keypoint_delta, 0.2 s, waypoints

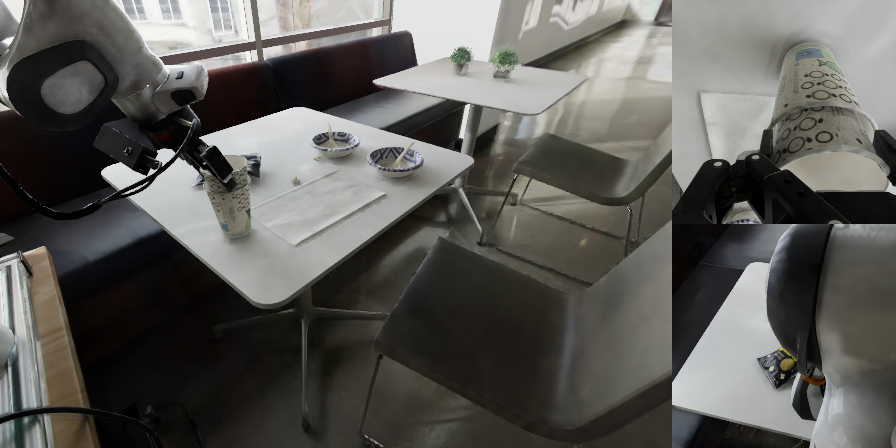R -223 318 599, 27 91 31, -76 0 65, 75. Camera 442, -1 57 82, 100 1 0

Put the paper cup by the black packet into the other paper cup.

R499496498508500491488500509
